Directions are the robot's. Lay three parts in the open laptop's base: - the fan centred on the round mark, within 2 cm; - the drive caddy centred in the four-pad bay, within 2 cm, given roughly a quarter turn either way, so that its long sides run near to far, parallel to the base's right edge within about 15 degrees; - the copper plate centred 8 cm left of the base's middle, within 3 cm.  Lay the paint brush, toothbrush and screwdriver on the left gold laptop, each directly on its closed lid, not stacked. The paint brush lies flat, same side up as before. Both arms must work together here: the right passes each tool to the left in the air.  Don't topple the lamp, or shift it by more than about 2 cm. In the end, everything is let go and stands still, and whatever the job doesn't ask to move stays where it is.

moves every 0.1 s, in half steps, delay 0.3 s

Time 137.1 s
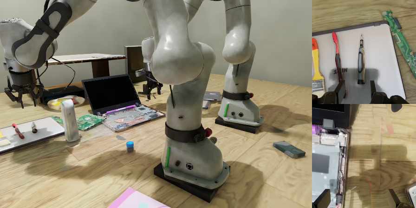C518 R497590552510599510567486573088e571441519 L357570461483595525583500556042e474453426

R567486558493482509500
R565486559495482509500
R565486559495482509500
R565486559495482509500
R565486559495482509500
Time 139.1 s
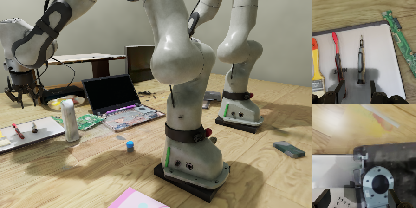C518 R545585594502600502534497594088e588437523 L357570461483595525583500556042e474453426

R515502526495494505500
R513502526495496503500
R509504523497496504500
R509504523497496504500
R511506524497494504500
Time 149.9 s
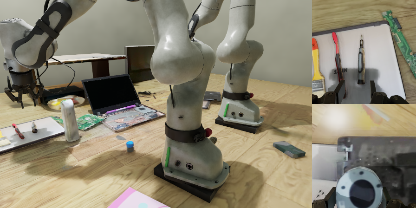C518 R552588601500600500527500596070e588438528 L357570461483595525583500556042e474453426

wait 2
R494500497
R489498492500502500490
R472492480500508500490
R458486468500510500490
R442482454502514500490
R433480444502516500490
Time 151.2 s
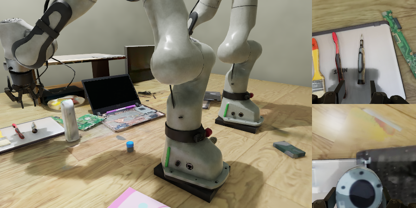C518 R540585592501600501537499593070e587437523 L357570461483595525583500556042e474453426

R427498444502518500490
R425500445502518500490
R425498445504518499490
R423498445502520498490
R420498447502520498490
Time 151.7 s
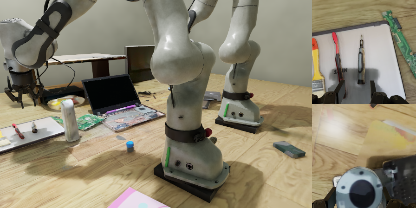C518 R527585580502600502549497587070e585436519 L357570461483595525583500556042e474453426

R418498448502518500490
R416500450502518500490
R414504450500518498490
R412508450498518498490
R408512449498518498490
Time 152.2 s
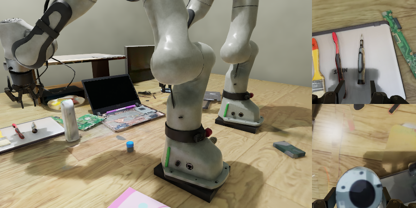C518 R515584569503600505559494580070e582436516 L357570461483595525583500556042e474453426

R406514449498518498490
R406518449498520498490
R406518447498520498490
R404518447498520498490
R405516445498518498490
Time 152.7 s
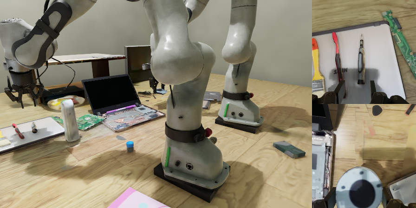C518 R502582558505600506569492572070e578437515 L357570461483595525583500556042e474453426

R405516445496518497490
R403516444496518497490
R403518444496518497490
R403520442496518497490
R407532443496518497490
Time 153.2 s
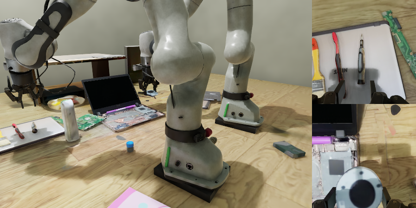C518 R488582547507600507578490562070e571440516 L357570461483595525583500556042e474453426

R411542445496520497490
R416558448497520495490
R420572453497520495490
R425582457497518495490
R432584466496516497490
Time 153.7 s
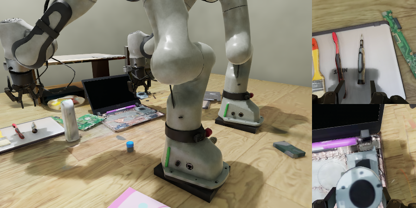C518 R475583537508599507585489552070e563444516 L357570461483595525583500556042e474453426

R447570477496510497490
R456564486498508500490
R461556491498506500490
R465552491
R469550492
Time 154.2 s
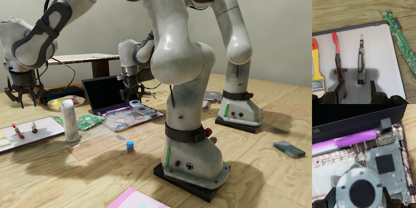C518 R466594530511599506589487543070e552451518 L357570461483595525583500556042e474453426

R471546492
R473544494
R475538494
R475536494
R475536494
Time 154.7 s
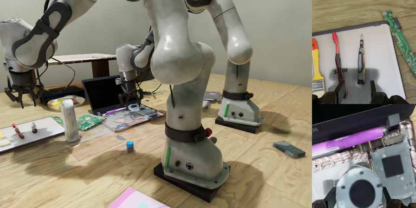C518 R465600529513599506590486542070e547455519 L357570461483595525583500556042e474453426

R475536494
R476536495
R477532493
R477530493
R475526493
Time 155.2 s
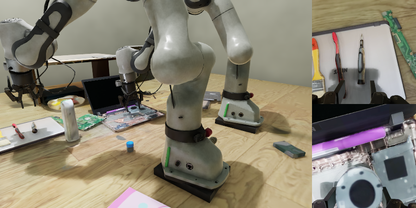C518 R465602529513599506590486542070e546456519 L357570461483595525583500556042e474453426

R475524494
R476524495
R476524495
R480522495
R486518496
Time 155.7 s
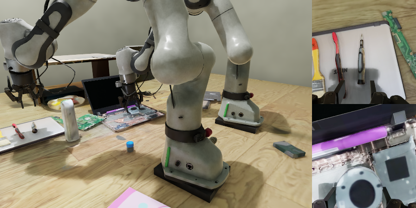C518 R464603529513599506590486542070e545457519 L357570461483595525583500556042e474453426

R492510497
R496500497
hold
R502496498
R504496499
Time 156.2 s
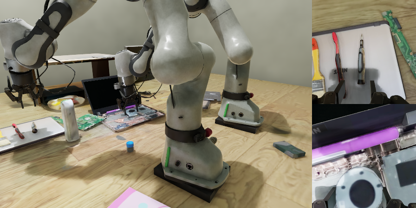C518 R462606529511599505590487542070e543460520 L357570461483595525583500556042e474453426

R504496499
R504496499
R504496499
R504496499
R504496499
R504496499
R504496499
R504496499
R504496499
R504496499
R504496499
R504498499
R504498499
R504498499
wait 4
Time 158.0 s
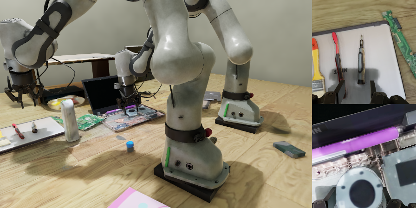C518 R462606529511599505590487542070e543460520 L357570461483595525583500556042e474453426

hold
R498502500498500500514
R498502500498500500508
R498502500498500500508
R498502500
R500502500
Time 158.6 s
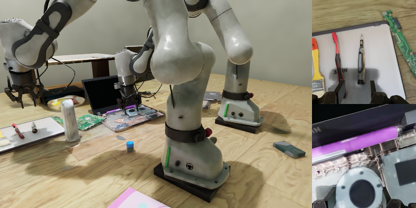C518 R462606528511599505590487542073e543459520 L357570461483595525583500556042e474453426

hold
hold
hold
hold
hold
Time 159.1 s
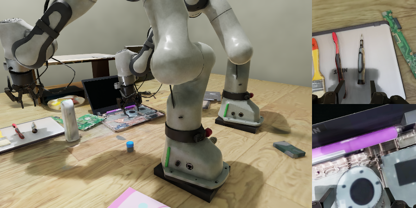C518 R462606529511599505590488541078e543459520 L357570461483595525583500556042e474453426

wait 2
R500494500
R500488500
R500466500
R500444500500498502500
R505418497499492504510
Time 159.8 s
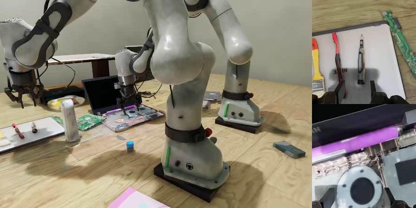C518 R462606528511599504590488542078e543459520 L357570461483595525583500556042e474453426

R509402493499486506510
R520396489499480508509
R528394484497476510500
R533398482496474512500
R535402483496474512500
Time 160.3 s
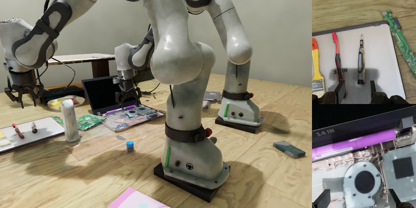C518 R460596527509600503588490546088e548455519 L357570461483595525583500556042e474453426

R534414486497476510500
R530424488497480508500
R525444493499486506500
R519460496499492504500
R514476500
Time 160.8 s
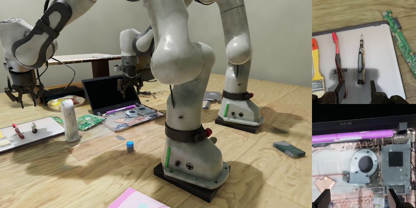C518 R463579523502600500580498560088e560445515 L357570461483595525583500556042e474453426

R510486499
R506492501
R506492501
R504492503
R504492503
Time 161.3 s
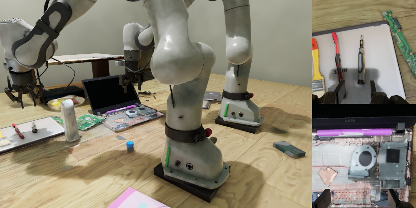C518 R466573522500600499577501564088e566441513 L357570461483595525583500556042e474453426

R504492503
R504492503
R504494501
hold
hold
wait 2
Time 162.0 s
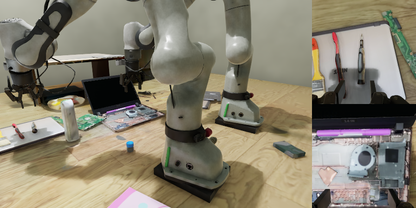C518 R466572523500600499577501564088e567441512 L357570461483595525583500556042e474453426

hold
hold
hold
hold
hold
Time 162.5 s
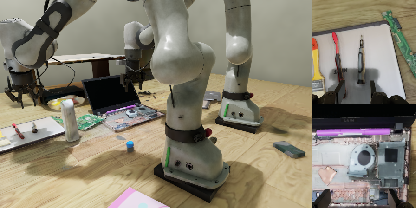C518 R467572523500600499577500564088e567441512 L357570461483595525583500556042e474453426

hold
hold
hold
hold
hold
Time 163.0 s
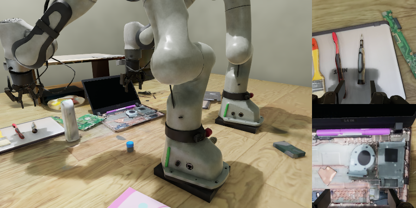C518 R467572523500600499577500564088e567441512 L357570461483595525583500556042e474453426

hold
hold
hold
hold
hold
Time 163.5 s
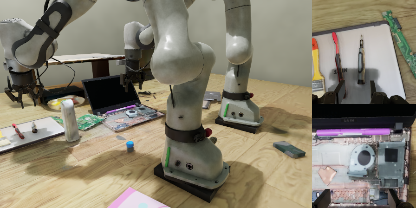C518 R467572523500600499577500564088e567441512 L357570461483595525583500556042e474453426

done
